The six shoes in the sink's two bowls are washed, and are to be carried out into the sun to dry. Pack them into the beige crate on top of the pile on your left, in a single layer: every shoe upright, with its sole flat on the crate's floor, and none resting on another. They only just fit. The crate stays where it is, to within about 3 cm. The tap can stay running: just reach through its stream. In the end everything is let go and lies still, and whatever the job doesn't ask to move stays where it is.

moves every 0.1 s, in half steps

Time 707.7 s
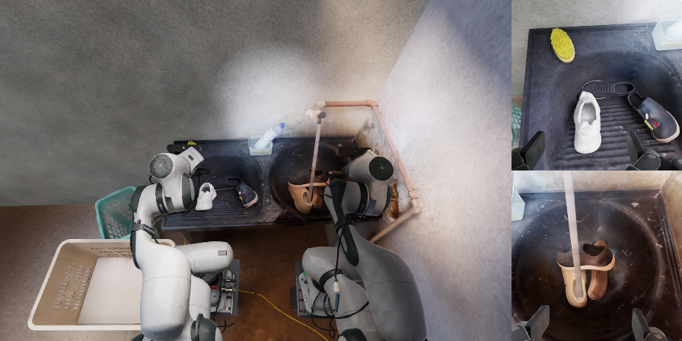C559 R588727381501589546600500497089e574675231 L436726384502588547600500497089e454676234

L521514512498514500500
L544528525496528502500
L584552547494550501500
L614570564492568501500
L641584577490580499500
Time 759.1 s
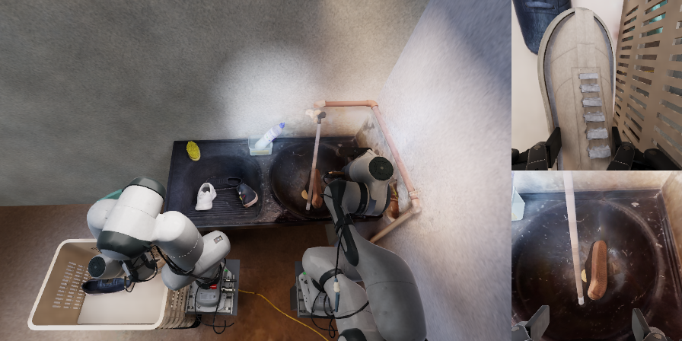C559 R588727381501589546600500497089e574675231 L365814307502598521487480597057e423652307

L512510479
L512510479
L512508481
L509506487
L505504494
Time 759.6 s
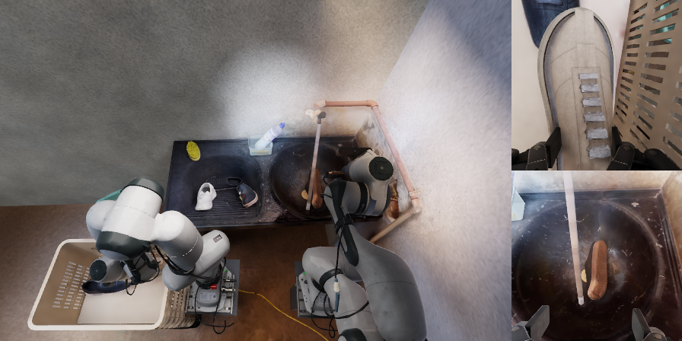C559 R588727381501589546600500497089e574675231 L366815305502598521486480597057e422652307

hold
hold
hold
L512506505506498501490
L523514508510498503490
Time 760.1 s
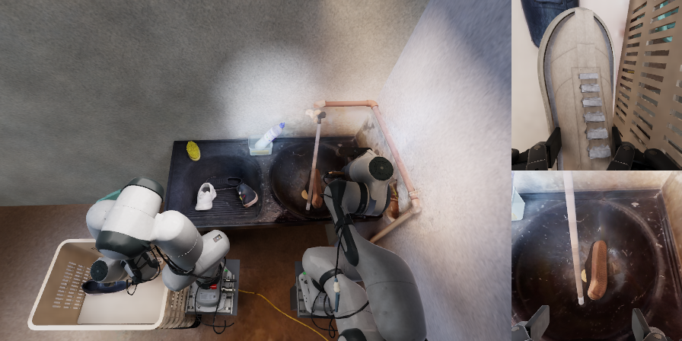C559 R588727381501589546600500497089e574675231 L367816305501598522486478597057e421653307

L537524512514500503490
L545530513514500501490
L543534515514502499490
L538538518514502499490
L530542519510502499490
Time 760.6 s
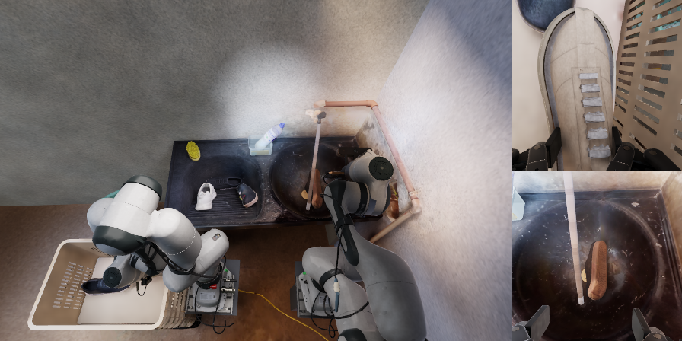C559 R588727381501589546600500497089e574675231 L374821307499596528486472595057e418654310

L524544521508500499490
L518544520
L512544519
L504540515
L503536512
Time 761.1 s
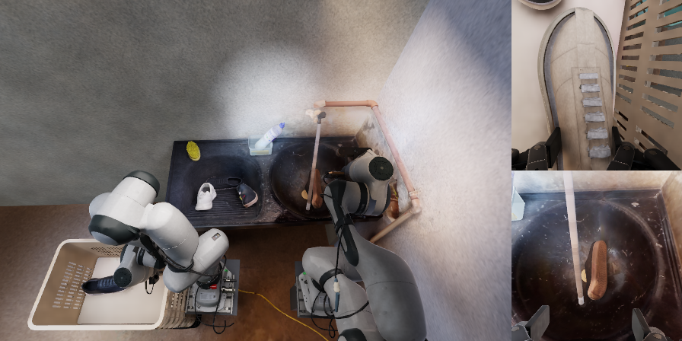C559 R588727381501589546600500497089e574675231 L380828309499596529486471595057e412659317

L497524508
L493514507
L491508507
L491502509
L491502509
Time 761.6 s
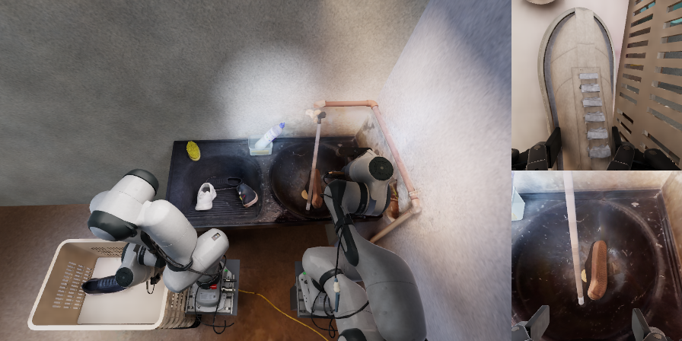C559 R588727381501589546600500497089e574675231 L380830309499596529487471595057e410661320

L493500509
L493500505
L496500504
hold
hold
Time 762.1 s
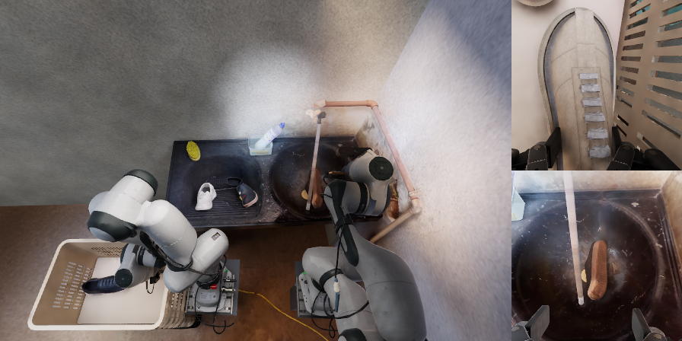C559 R588727381501589546600500497089e574675231 L379831310499595531486469594057e409661320

hold
hold
L500500498500500500532
L500500498500500500532
L500500496500500500532
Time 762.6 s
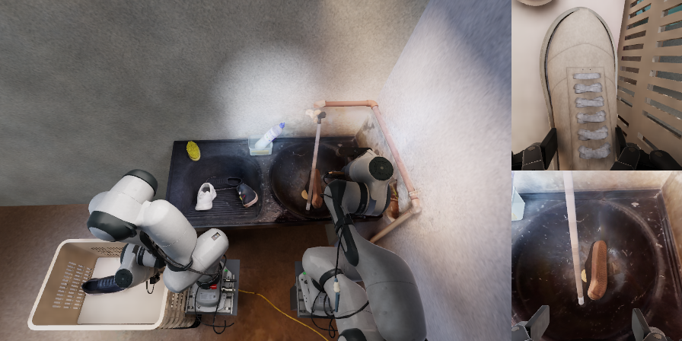C559 R588727381501589546600500497089e574675231 L379831310499595531486469594065e409662320

L500500496500502500524
L503500494498502500515
L505500494498502498505
L505484494
L503466490
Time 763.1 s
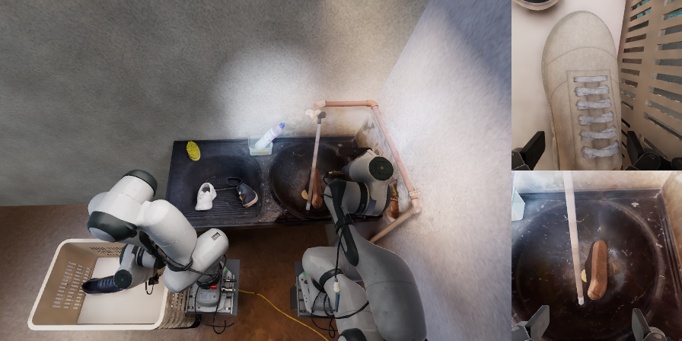C559 R588727381501589546600500497089e574675231 L378830309499595531487469594089e410661319

L499448488
L499434490
L499422490
L499416492
L492408495
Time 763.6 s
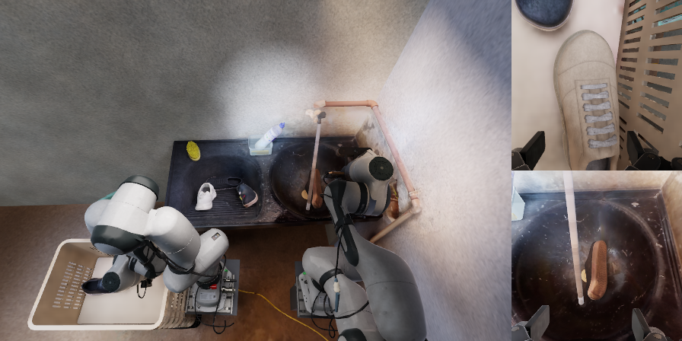C559 R588727381501589546600500497089e574675231 L374821305501595530488470595089e418655308

L486406499
L470398503502494504500
L455394505503494506500
L431376503503492506500
L414362499505492507500
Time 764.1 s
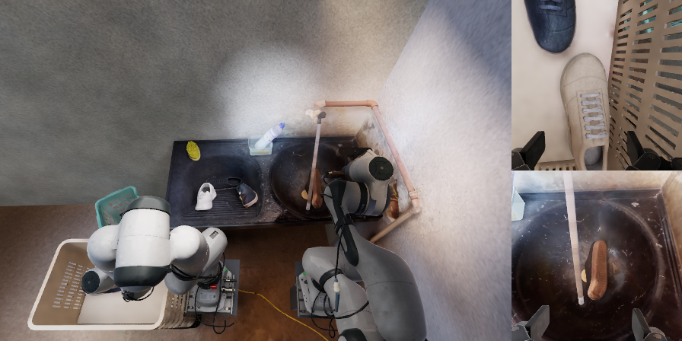C559 R588727381501589546600500497089e574675231 L366804302501596530488471595089e436649289

L405340502504494504500
L401326500
L423318522498506502500
L447318543498516502500
L496360594496538504500
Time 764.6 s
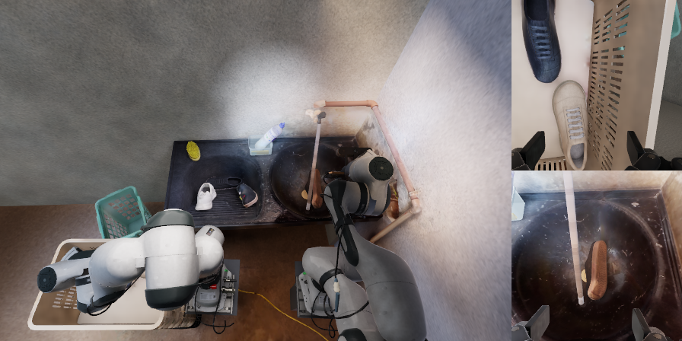C559 R588727381501589546600500497089e574675231 L351773305499594533494467594089e453649280

L534402634493554507500
L571452662493568509500
L592484675493576511500
L609504672495582512500
L620512663497586514500
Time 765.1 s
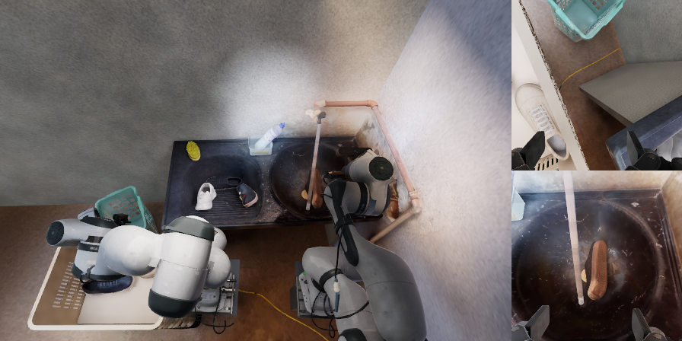C559 R588727381501589546600500497089e574675231 L360764331507595531532469590089e459650277

L624514656498586516500
L627512654500588516500
L631512653504588517500
L633512651506588517500
L637512647508586517500
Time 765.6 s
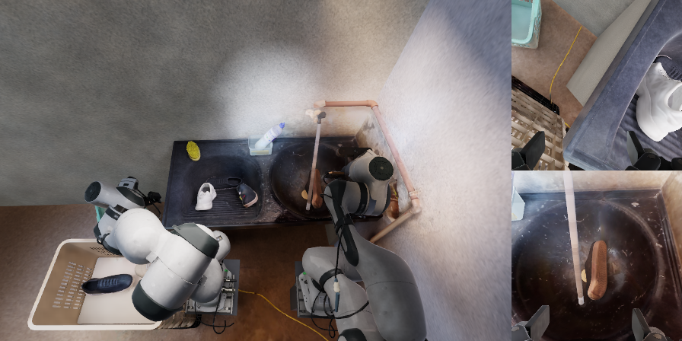C559 R588727381501589546600500497089e574675231 L386765362516596524580473553089e456650275

L642514644508584515500
L648516638508582515500
L651518635509582513500
L655522629509580511500
L658520625509580511500
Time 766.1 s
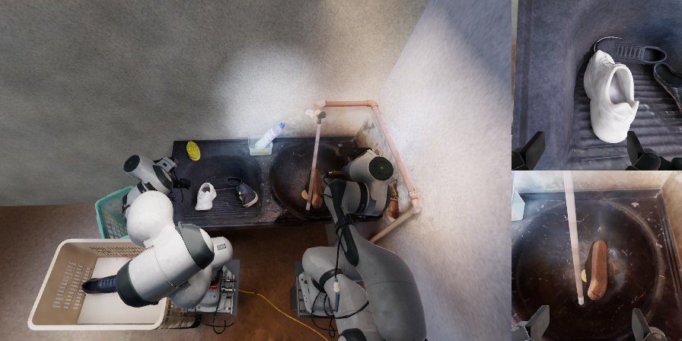C559 R588727381501589546600500497089e574675231 L414766386521596520598478503089e450649278

L660520621509576511500
L665518618509574509500
L671518611507572509500
L676518605507570507500
L683520598507568507500
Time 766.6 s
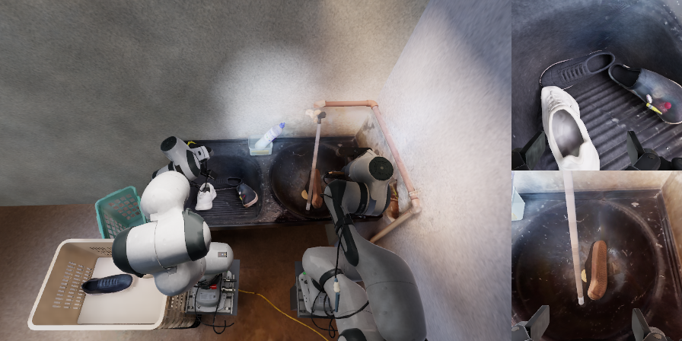C559 R588727381501589546600500497089e574675231 L445767403524596515589485457089e447648290

L687520592507566507500
L693522581508564505500
L697522575508562505500
L702522564508560503500
L705522556508560503500
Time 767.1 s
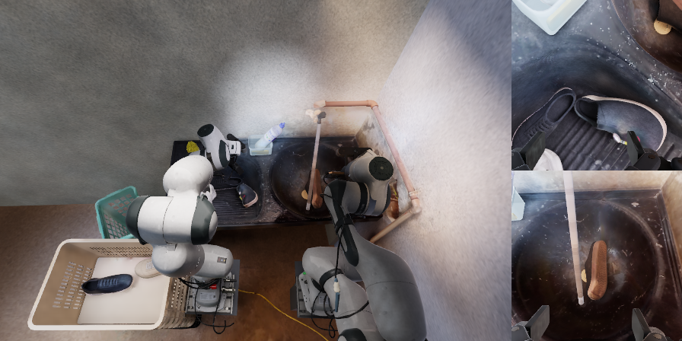C559 R588727381501589546600500497089e574675231 L475768414525596510568490427089e450648303

L709522544508558501500
L711522536508556501500
L712522526508554501500
L713522518508552501500
L712522508508550501500
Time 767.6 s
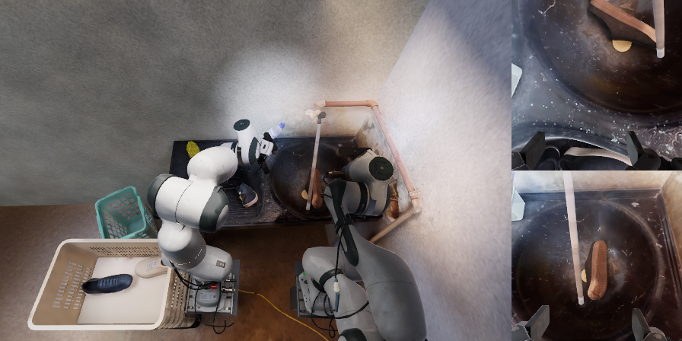C559 R588727381501589546600500497089e574675231 L515769417528596505535495406089e458650316

L711524502508550501500
L712526492508550501500
L713528486508548501500
L711542484508544501500
L711556484508540501500
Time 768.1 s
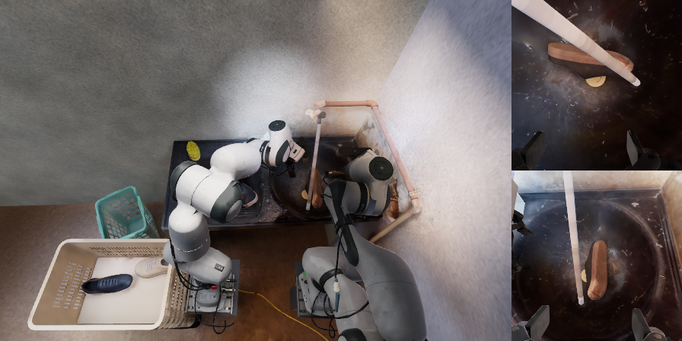C559 R588727381501589546600500497089e574675231 L551771414529596501505499400089e468656327

L700588495506530499500
L692616506504520498500
L681642519502508496500
L674658526
L666658530498498496500
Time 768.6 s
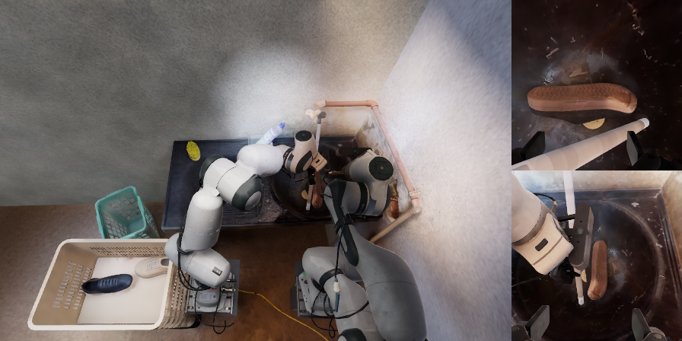C559 R588727381501589546600500497089e574675231 L577787413530595499492502400089e481669341

L658654529
L640632525500496496500
L626614521
L605588515
L588568509
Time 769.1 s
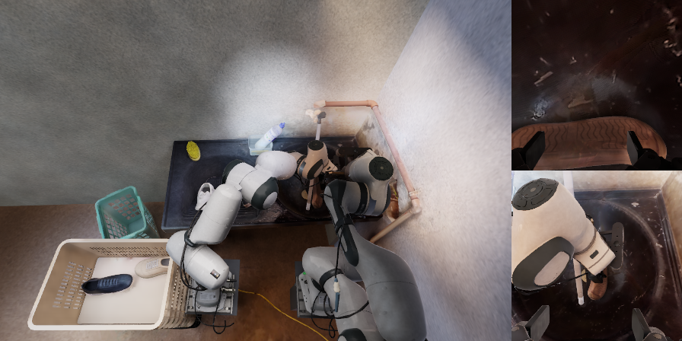C559 R588727381501589546600500497089e574675231 L598810417532595498492501400089e496692351

L564544505
L546528499
L533518495
L525514493
L519512488
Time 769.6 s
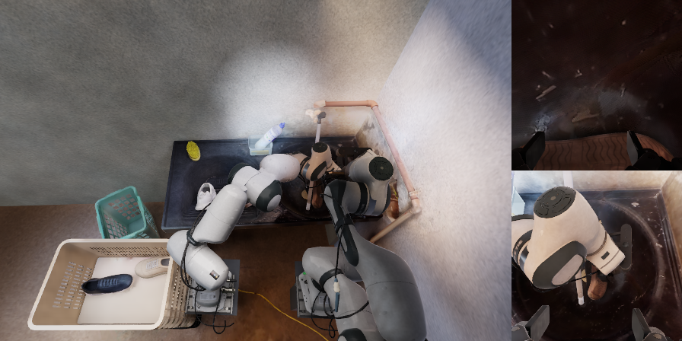C559 R588727381501589546600500497089e574675231 L603814419533594500493502400089e499699352

L511510489
L503508492
L496504498
L494500501
L494498501
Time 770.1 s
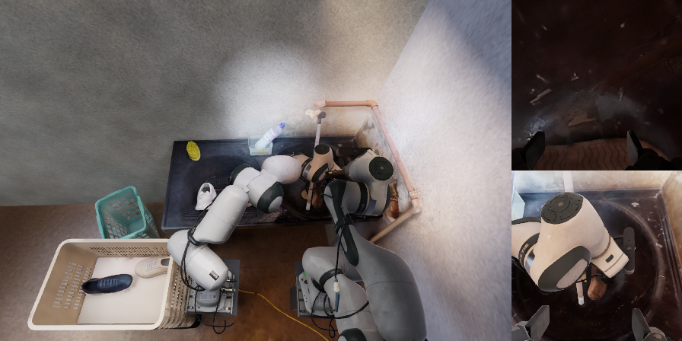C559 R588727381501589546600500497089e574675231 L605815418532595500494502400089e501700352

L496496500
L498496498
L498496496
L498496496
L498496496
L498496496
L498496496
L498522496
L498546496
L498568496
L500582498
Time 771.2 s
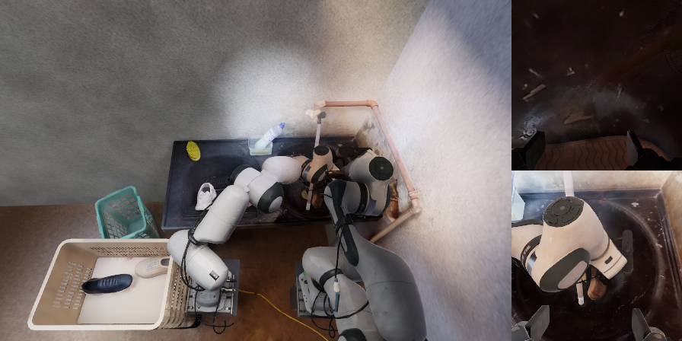C559 R588727381501589546600500497089e574675231 L603820417530595498494500400089e501702352

L506576505
L511564511505500494500
L515552514505502492500
L517544514505502492500
L515540514505502494500
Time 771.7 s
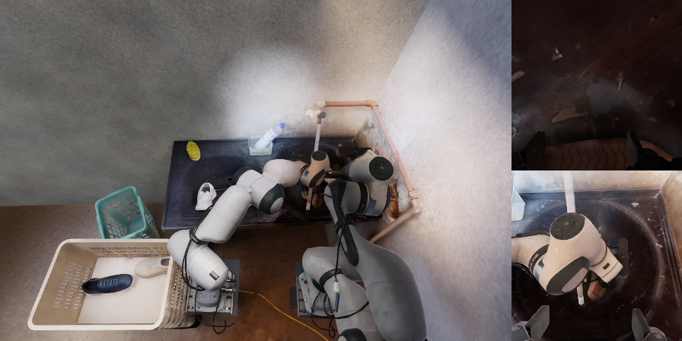C559 R588727381501589546600500497089e574675231 L602830416530595498495499400089e502708354

L515540514505502494500
L506538515506502497500
L499536514506502501500
L482532516508502505500
L468528519507500511500
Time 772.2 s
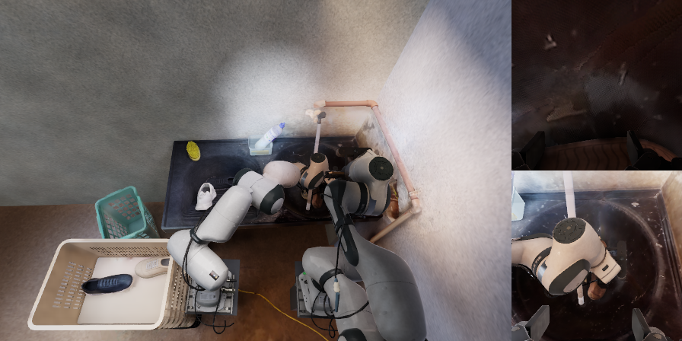C559 R588727381501589546600500497089e574675231 L601834416529596497494499400089e503710354

L452526519506498517500
L436528519506496521500
L417526521505494527500
L405524522505494529500
L399518522505494529500
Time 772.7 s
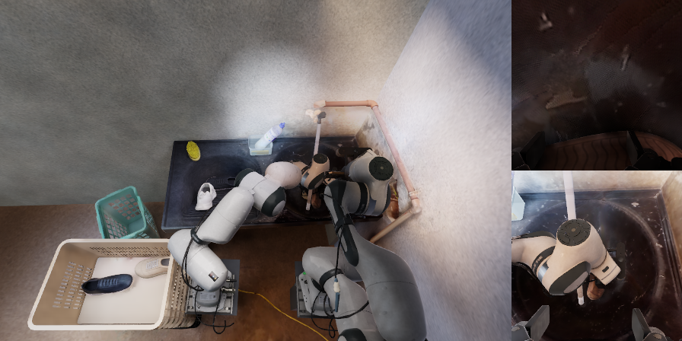C559 R588727381501589546600500497089e574675231 L597835416521598499495500400088e504710353

L391516521505494531500
L385514520503494532500
L383510520503494532500
L385504518505494533500
L390500515505494531500
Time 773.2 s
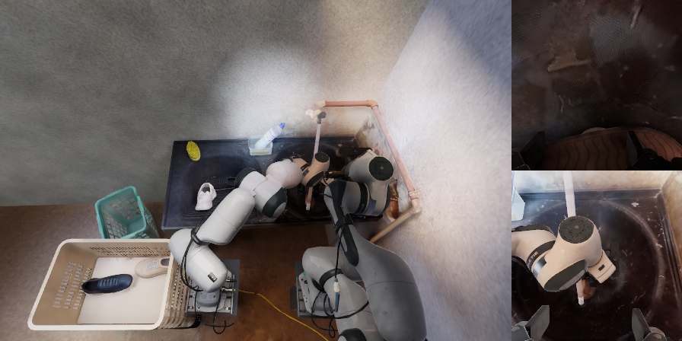C559 R588727381501589546600500497089e574675231 L586836418507600500497500400088e504707351

L416484513503494526500
L441470510502496520500
L459444510503498514500
L473424507503498510500
L483406504503500508500
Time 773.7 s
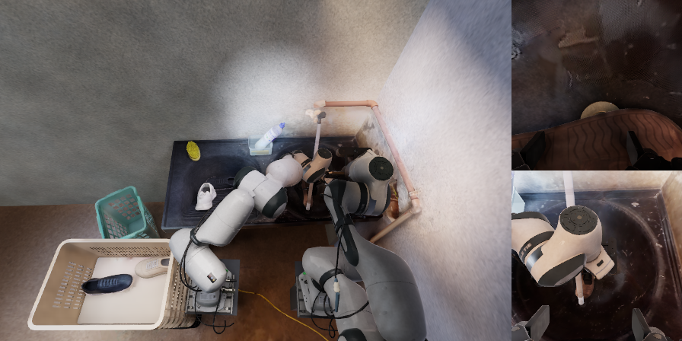C559 R588727381501589546600500497089e574675231 L580830419499600501499501400088e504703350

L492396497
L479402490502502500500
L463416486500504496500
L430446481499506492500
L404470478497508488500
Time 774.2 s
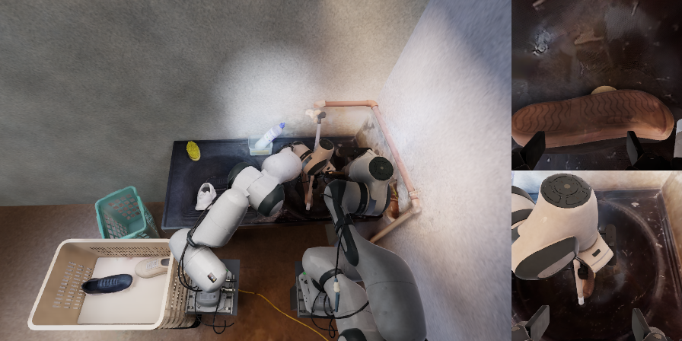C559 R588727381501589546600500497089e574675231 L576812421498600502499502400088e499691347

L390492476496510483500
L386506474496510479500
L393512469496510477500
L399512465497510476500
L417508465498510478500
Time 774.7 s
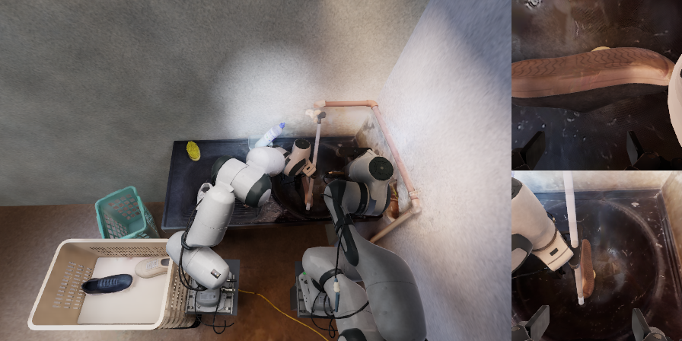C559 R588727381501589546600500497089e574675231 L558814421506600500496500400088e488681349

L435502469498508480500
L463494474499506486500
L484490478501504488500
L500488484503504490500
L507490487503504492500
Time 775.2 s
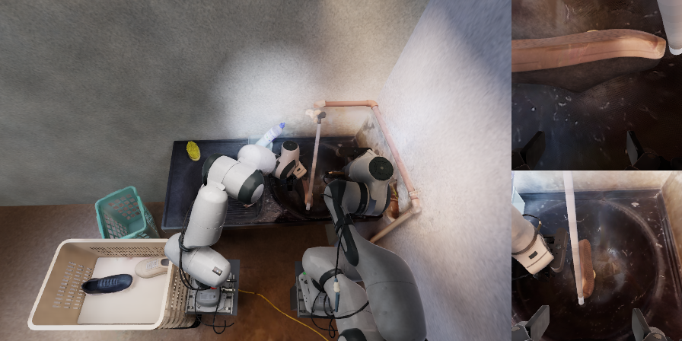C559 R588727381501589546600500497089e574675231 L549815418511599498494498400088e482676349

L507492489503504492500
L505494492503502492500
L501496494503502494500
L498496496
hold
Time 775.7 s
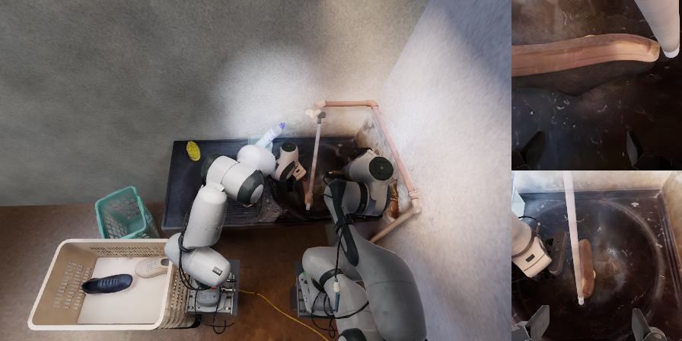C559 R588727381501589546600500497089e574675231 L550815417514599499492500400088e482675348

hold
hold
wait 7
L510524501499496510500
L518546500500494518500
L528572497501490528500
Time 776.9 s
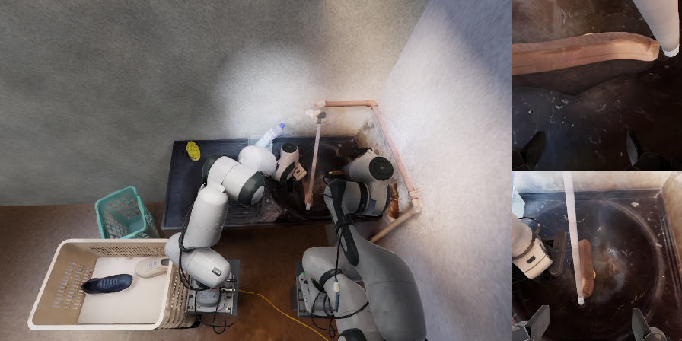C559 R588727381501589546600500497089e574675231 L549815416513599499493500400088e482675347

L538590500500490536500
L536600506501490530500
L527604515501492524500
L512596521502494516500
L499582524503496512500
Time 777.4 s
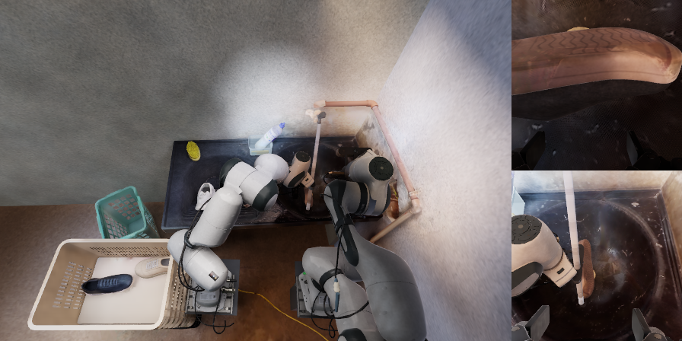C559 R588727381501589546600500497089e574675231 L554832413499600498497498400088e495687349

L499554526503496508500
L501530524505498507500
L520510522506498503500
L534498520504498498500
L546494517504498496500
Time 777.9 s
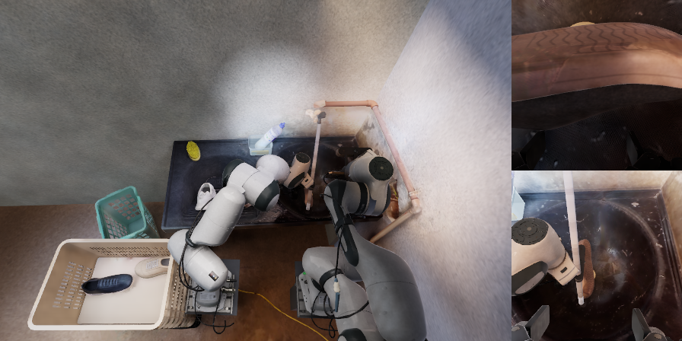C559 R588727381501589546600500497089e574675231 L555835415498600498497498400088e496691350

L553494514503498494500
L555494510503498494500
L555496510501496492500
L555492508501496492500
L553488508499496492500
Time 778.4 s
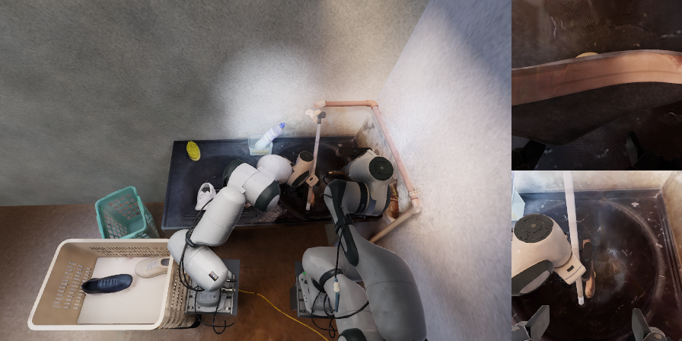C559 R588727381501589546600500497089e574675231 L563831416503600500496500400088e496691350

L551482509499496492500
L554480506497494490500
L554476504497496490500
L552472501497496492500
L550470501497496492500
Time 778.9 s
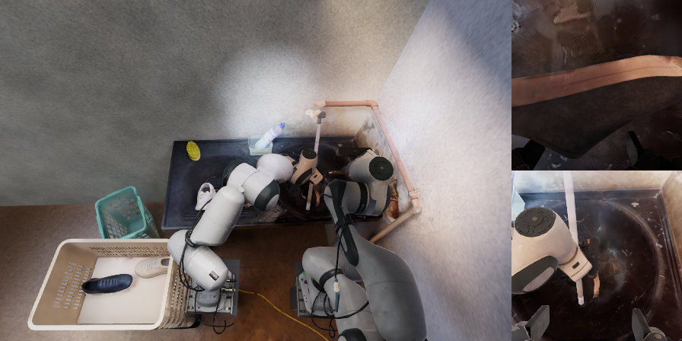C559 R588727381501589546600500497089e574675231 L570827417509600501497501400088e496691350

L548468501497496492500
L548474501497496492500
L548482501495496491500
L550490501495498491500
L552496503495498489500
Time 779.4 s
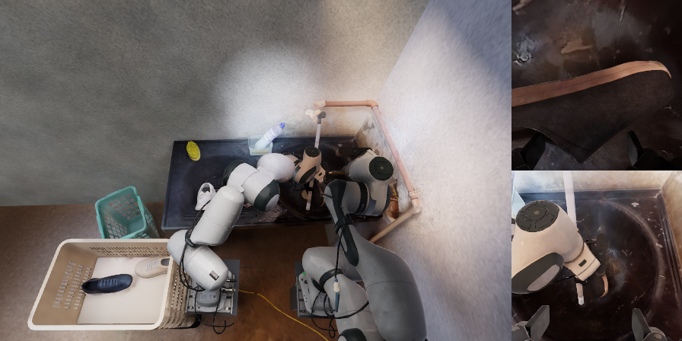C559 R588727381501589546600500497089e574675231 L579821417515599501497502400088e496691350

L554502506495498489500
L555506508495498489500
L557510508497498490500
L559510510497500488500
L547500509497500492500
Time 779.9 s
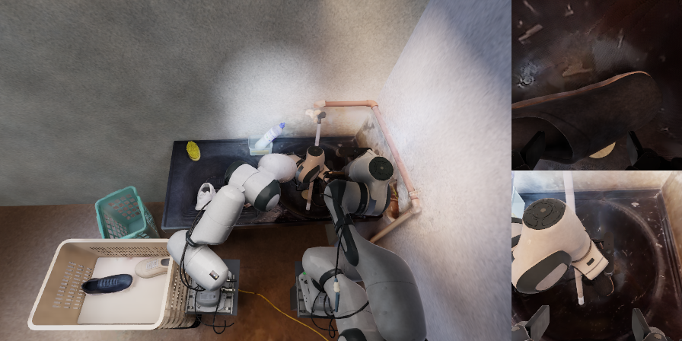C559 R588727381501589546600500497089e574675231 L586820417520598500498501400088e497693351

L533490512499500494500
L521480510
L513472509
L508466505
L504460500
